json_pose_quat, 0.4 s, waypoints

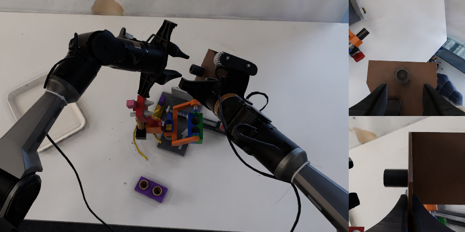R 375 -53 254, 74 27 -62, -4 -90 -44, 3. L 405 12 283, 36 -63 -69, 67 -34 66, 37. Camera -1 -14 873, 43 4 -90, 6 -100 -2
{"right": {"position": [0.375, -0.053, 0.254], "rotation": [0.201, -0.892, 0.109, -0.389], "gripper": 0.003}, "left": {"position": [0.405, 0.012, 0.283], "rotation": [0.395, 0.818, 0.417, 0.015], "gripper": 0.037}}

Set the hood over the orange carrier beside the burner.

{"right": {"position": [0.375, -0.053, 0.255], "rotation": [0.201, -0.892, 0.107, -0.390], "gripper": 0.000}, "left": {"position": [0.403, 0.008, 0.277], "rotation": [0.391, 0.821, 0.417, 0.009]}}
